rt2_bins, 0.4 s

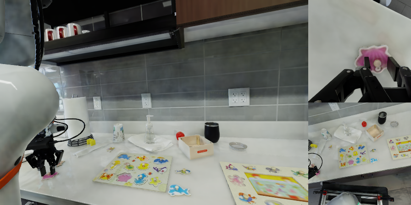R 224 358 19, -1 0 -100, -59 80 0, 30. Camera -8 -313 352, 88 46 -11, 46 -89 -7

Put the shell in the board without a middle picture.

0 128 128 126 128 128 128 174
